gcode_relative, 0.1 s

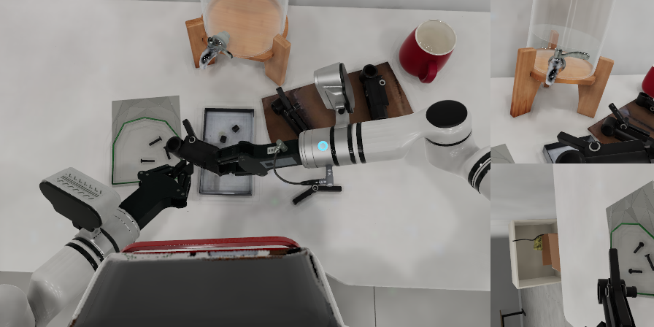R 304 23 142, -1 92 -40, -10 -40 -91, 30. L 302 80 127, 70 -53 -49, -48 -85 23, 7. Camera 105 -15 796, 29 0 -96, -1 -100 0

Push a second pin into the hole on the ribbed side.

T1 G91 G1 X-1.0 Y0.0 Z0.1 A0.0 B0.1 C0.2 S0.0
T2 G91 G1 X0.5 Y0.6 Z-0.2 A0.1 B0.0 C0.2 S21.9
